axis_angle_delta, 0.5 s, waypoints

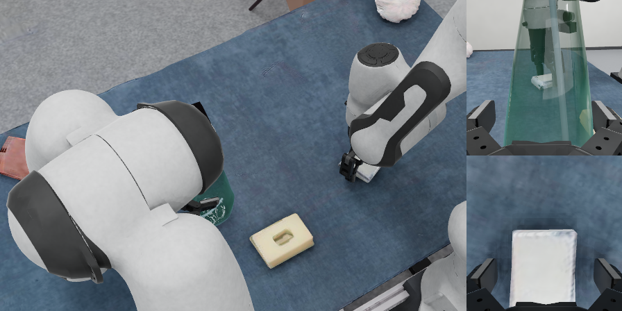R 320 -253 17, -13 -4 -99, -35 94 0, 85. L 395 84 130, -18 -97 -16, -98 18 1, 85. Camera -75 298 1075, 45 -26 -86, -50 -87 0

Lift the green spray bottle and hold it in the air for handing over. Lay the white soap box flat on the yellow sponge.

right position: 0.3 -0.1 -0.1; rotation: -0.84 0.54 -0.09 0.4; gripper: 4.5
left position: -0.7 -0.3 1.1; rotation: 0.85 -0.53 0.03 1.1; gripper: 4.5
